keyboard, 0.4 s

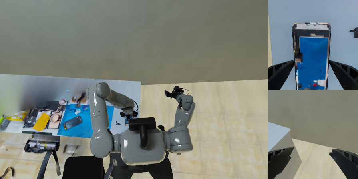R 315 1094 609, -27 58 77, 95 3 31, 79. L -41 1253 421, 1 100 0, -100 1 1, 70. Camera 1276, 0 87 49, 100 0 0

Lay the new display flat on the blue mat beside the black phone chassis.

L> a1 r21 w1 x10
